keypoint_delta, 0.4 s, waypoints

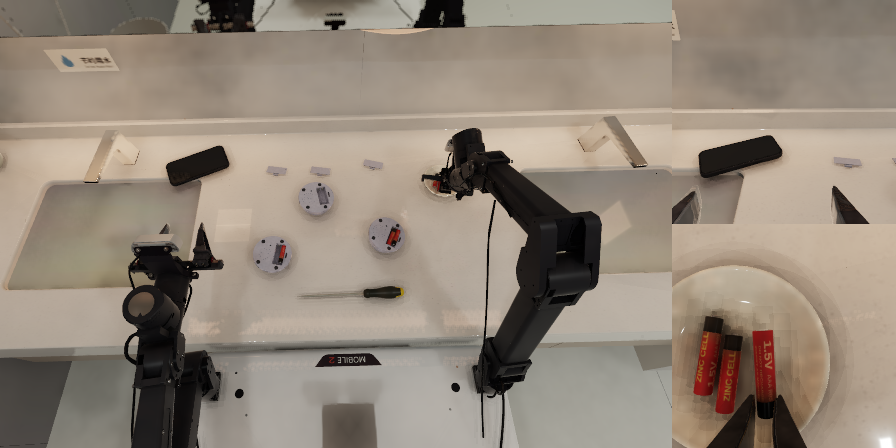R 289 789 535, 6 90 44, 99 0 -14, 9. L -298 635 330, -2 2 100, 100 -4 2, 64. Camera 826, -1 88 48, 100 1 0

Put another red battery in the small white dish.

R500504502506500499497499500 L500500500495500500504500500
